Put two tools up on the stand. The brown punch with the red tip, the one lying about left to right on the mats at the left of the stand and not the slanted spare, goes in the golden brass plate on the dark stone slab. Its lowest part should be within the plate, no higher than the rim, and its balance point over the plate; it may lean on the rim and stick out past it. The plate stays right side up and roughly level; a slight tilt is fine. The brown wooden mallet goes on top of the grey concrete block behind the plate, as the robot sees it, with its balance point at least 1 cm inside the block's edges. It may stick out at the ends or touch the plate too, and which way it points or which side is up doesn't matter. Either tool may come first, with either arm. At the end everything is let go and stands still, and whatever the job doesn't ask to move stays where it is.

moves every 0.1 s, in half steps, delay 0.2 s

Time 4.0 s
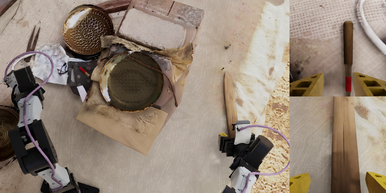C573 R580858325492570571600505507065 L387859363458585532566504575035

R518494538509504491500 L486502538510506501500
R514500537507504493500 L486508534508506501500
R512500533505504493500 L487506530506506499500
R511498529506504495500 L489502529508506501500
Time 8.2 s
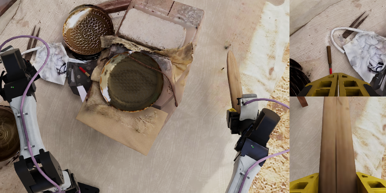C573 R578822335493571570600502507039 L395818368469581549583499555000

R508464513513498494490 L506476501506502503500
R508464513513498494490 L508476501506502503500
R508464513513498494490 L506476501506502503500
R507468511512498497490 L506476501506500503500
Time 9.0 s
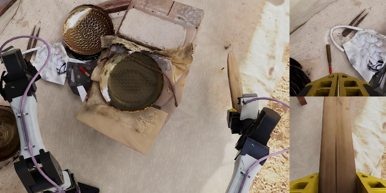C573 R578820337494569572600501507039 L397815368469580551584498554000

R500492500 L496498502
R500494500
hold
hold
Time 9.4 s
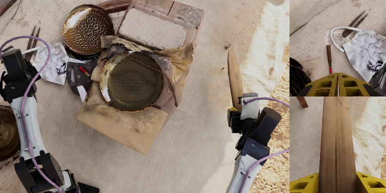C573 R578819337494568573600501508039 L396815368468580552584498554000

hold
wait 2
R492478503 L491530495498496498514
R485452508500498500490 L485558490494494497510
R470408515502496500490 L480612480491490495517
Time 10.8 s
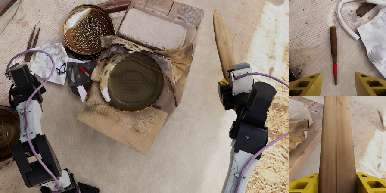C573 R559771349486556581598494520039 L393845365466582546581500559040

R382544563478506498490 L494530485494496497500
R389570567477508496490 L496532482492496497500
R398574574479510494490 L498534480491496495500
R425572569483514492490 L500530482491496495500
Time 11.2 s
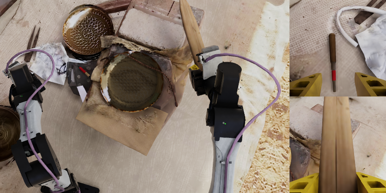C573 R535768358480560578596496528039 L392845366465581548580499560040

R446568558485514490490 L501520488494498497500
R471564544485516490490 L501508494
R486558534487514489490 L502504496
R497554527487514491490 L502504496
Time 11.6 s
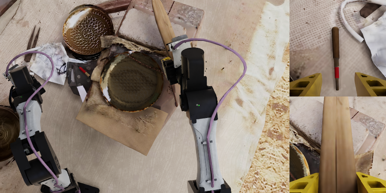C573 R522776366480565574595496529039 L392848365466583545579500561040

R498552520487512491490
R500548518489510491490
R500544516489510491490
R500540514491508493490
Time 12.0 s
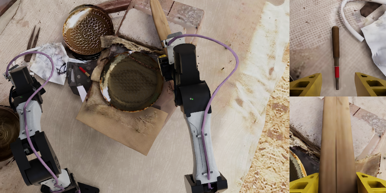C573 R521779369483567572596495527039 L392848364466583544579500561040

R502538514491508493490
R501536512491508495490
R501536512491508495490
R501536512491508495490
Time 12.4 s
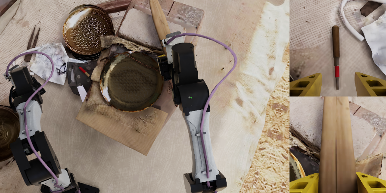C573 R520780369483568572596495527039 L392848364466583544579500561040

R501536512491508493490
R501532510493506495490
R503522506496504496490
R504508500
R504506500
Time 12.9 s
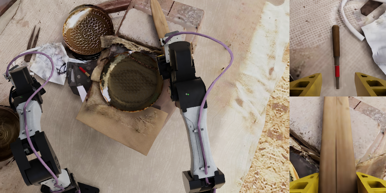C573 R520784370487570570597493525039 L392848364466583544579500561040

R502506500
R502506500
R502506498
R502506496
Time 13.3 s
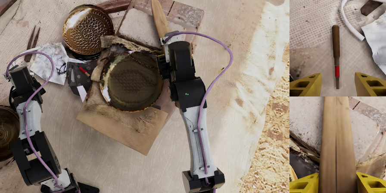C573 R520784371487570571597493524039 L392848364466583544579500561040

R502506496
R502506496
R502506496
R502506496
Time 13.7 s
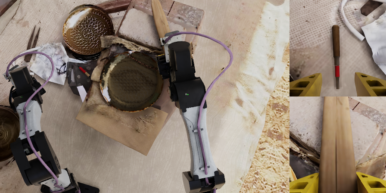C573 R520784371487569571597493524039 L392848364466583544579500561040

R502506496496500498515 L486516516
R502506496496500498515 L471534531500498500500
R509484477500500500514 L461552547502498500495
R515464458502500502500 L455548561506498503495
R527450439504500504514 L463522561513502505495
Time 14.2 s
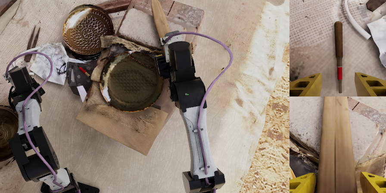C573 R521784371488569571597493524052 L390857364467586539578502563038

R534434426509498507514 L472504555515504506500
R542436423509498509507 L479492549515504506500
R532456442505496508500 L485488542515504504500
R525472453503496506507 L488490538513504505500
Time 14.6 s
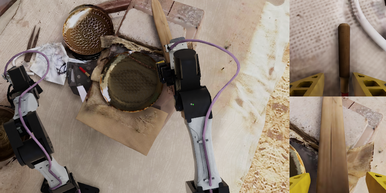C573 R526776361488567573597494522066 L386863368466586539577502564034

R518488462498494504507 L491494529508504503500
R520498462494494505500 L493494527508504503500
R520490464498494504500 L494496523506504501500
R514488464498492504500 L494498521504504502500
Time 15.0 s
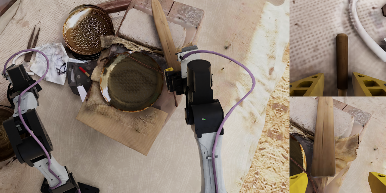C573 R531772355487565575598496521072 L384863371465584541577501564034

R511488469498492504500 L496500519
R504492477498492504500 L496500519
R502498480498494502508 L498500516
R504498479498494502508 L498502514
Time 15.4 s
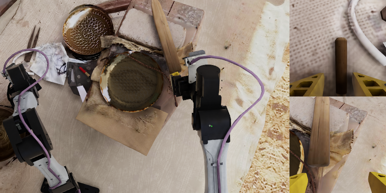C573 R534770351485564575598498521072 L384863372464583542577501564034

R506496477498494502500 L498504514
R509492477500494504500 L498504514
R506494479498494502500 L499506510
R500496484498494502500 L501506508
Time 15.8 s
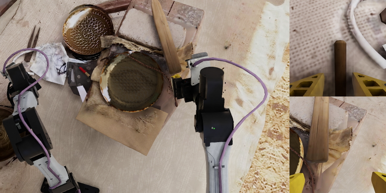C573 R535770350484564575598499521079 L383864373464583543577501564034

R497496488498494502500 L501504506
R495496491500494502500 L500506504
R497494490 L502506504
R497496490 L502504504
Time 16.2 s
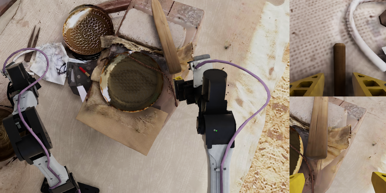C573 R536770349484565574598500522079 L383864373464583543577501563034

R497496492 L502504500
R497498494 L502504500
L502504498
L502504498
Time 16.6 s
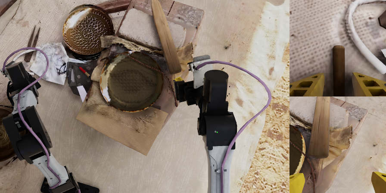C573 R535769348482564575597500524079 L383864374464582544578501563034

L502504498
L502504498
L502504498
L502504498
L502504498500500498467
L502504496500500498467
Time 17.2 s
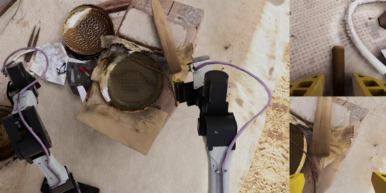C573 R535769347481564574597500524079 L383864374464582544578501563034

L504502498500500498487
L504502498500500498488
L504502498500500498488
L504502498
L504502498
L504502498
L504502498
L504502498
L504502498
L504502498
L504502498
L504502498
L504502498
L504502498
L504502498
L504502498
L506474497498504500490
L508446495498508500490
L516394496500512502490
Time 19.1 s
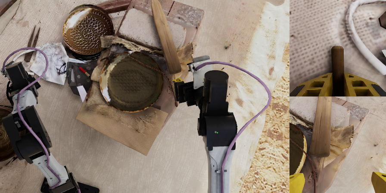C573 R535769347481564574597500524079 L383864374465583544578500563013

L516346498503516506490
L517304508511520511490
L518280516518522516490
L533286508518524516490
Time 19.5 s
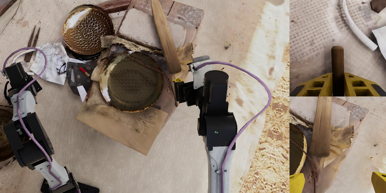C573 R535769347481564574597500524079 L388853370473587541581498558013

L550300498514524515490
L565314489511524513490
L572318482513524513490
L580322477515524512490
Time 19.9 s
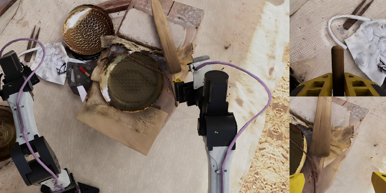C573 R535769347481564574597500524079 L396826370478584549588496548013

L585324472520522514490
L593330471519522512490
L599336467521520512490
L603346466521518510490
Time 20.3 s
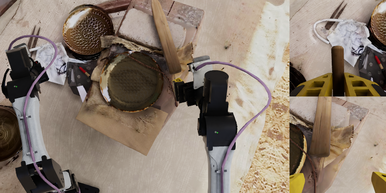C573 R535769347481564574597500524079 L413805366485583554594494534013

L606356462521516508490
L612372461519512508490
L615382463519510506490
L619406467517508504490
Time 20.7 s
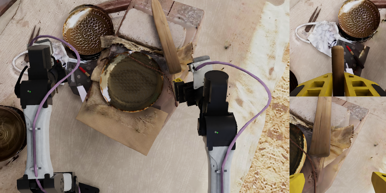C573 R535769347481564574597500524079 L435787362496581559598492517013

L618430475514506502490
L621458482510504503490
L624470490510502501490
L620478497512500501490
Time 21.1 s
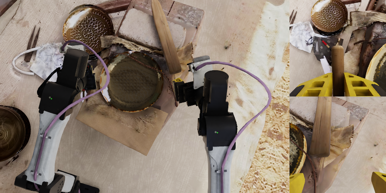C573 R535769347481564574597500524079 L461780355506582557600491502013

L619480503512500499490
L592492514512496499490
L569500524512494499490
L537502528512492501490
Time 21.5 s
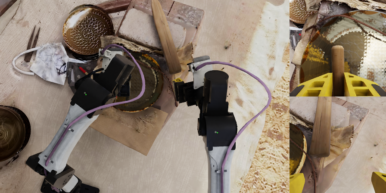C573 R535769347481564574597500524079 L485785351510586551599492493013

L520496532514490500490
L512488533518492498490
L512492531516494500490
L512496531514496500490
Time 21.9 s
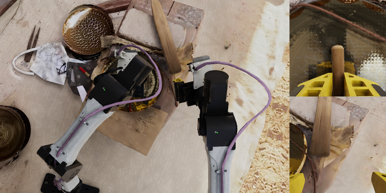C573 R535769347481564574597500524079 L489789352509587548600493495013

L509498527512496503490
L507498525510496503490
L507498523510498503490
L505498524510498503490
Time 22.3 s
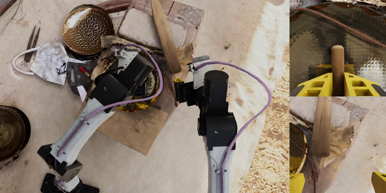C573 R535769347481564574597500524079 L490789353509586549600492496013

L505498524510498503490
L504496522509498505490
L504496518509498505490
L502496518507498505490
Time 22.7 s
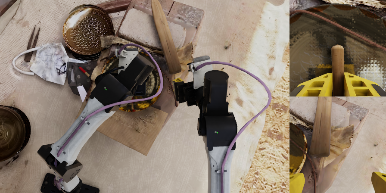C573 R535769347481564574597500524079 L490789353509586550600491496013

L501496512506498503490
L499496508
L498496504
L496496502
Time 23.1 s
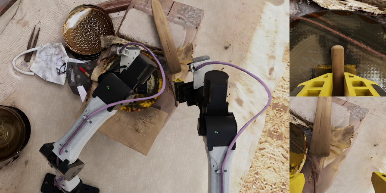C573 R535769347481564574597500524079 L491790355508585552600493497013

L498496500
L498496500
L498496500
L498496500
L498496500
L498496500
L498496500
hold
L500496498500502500516
L498496498500500500516
L500496500500500500514
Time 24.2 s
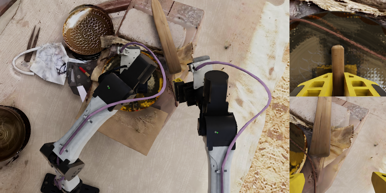C573 R535769347481564574597500524079 L491790356507585553600493497014

L500492500
L500490500
L500488500
L493468491509502495500
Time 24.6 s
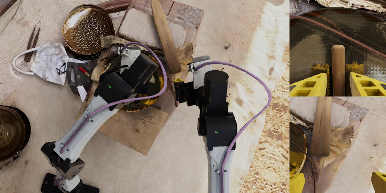C573 R535769347481564574597500524079 L491790356506585552600495497028

L486448481514502496500
L458426462520508496521
L433406443524512495521
L427420440522514496522
L438446451516514498512
L456482471506512501506
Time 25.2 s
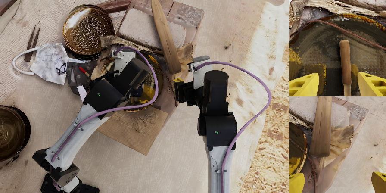C573 R535769347481564574597500524079 L484778349511579560599492491053

L472500487500508504500
L483504490500508502500
L488498485500508498500
L490496485502508496500
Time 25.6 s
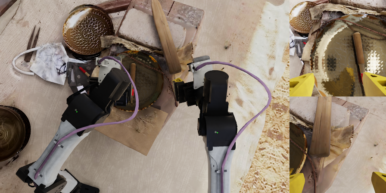C573 R535769347481564574597500524079 L478776346511577562599495488059

L490492487501506494511
L489494487501506494511
L489494487501508494506
L490496487501508494500
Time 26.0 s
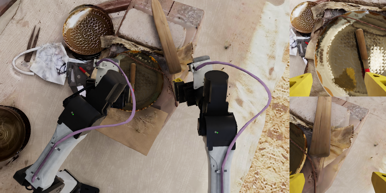C573 R535769347481564574597500524079 L476775344512577563599496486069

L497494488501506494500
L501496494501504494500
L504498496501504494500
L504498498501504494500
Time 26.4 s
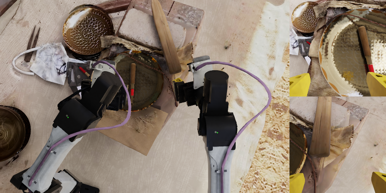C573 R535769347481564574597500524079 L474775343513577563599496484069

L504498498501504492500
L504496498501502492500
L504496498501502494500
L506496497
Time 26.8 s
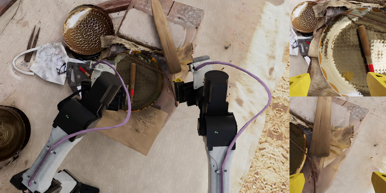C573 R535769347481564574597500524079 L474775343514577562598495483069

L504498500
hold
hold
hold
